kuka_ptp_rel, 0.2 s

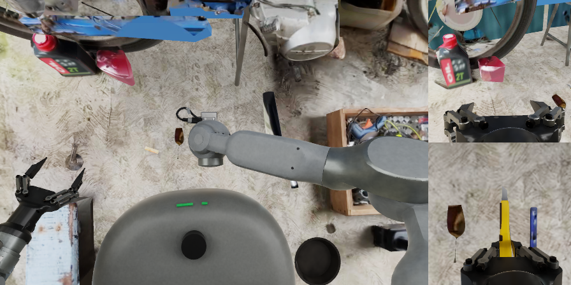R joints -5 72 -78 75 138 -15 55, 352 -34 37, 1 0 -100, 1 -100 0, 20. L joints 115 -64 -51 -115 -23 10 21, 298 328 240, 77 -24 -59, -29 -96 2, 97. Camera 305 0 894, 7 -8 -99, -1 -100 7

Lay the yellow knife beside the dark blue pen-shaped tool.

R: PTP_REL {A1 -0.23, A2 0.18, A3 -0.07, A4 -0.45, A5 -0.18, A6 -0.08, A7 -0.26}
R: GRIP(0.1)
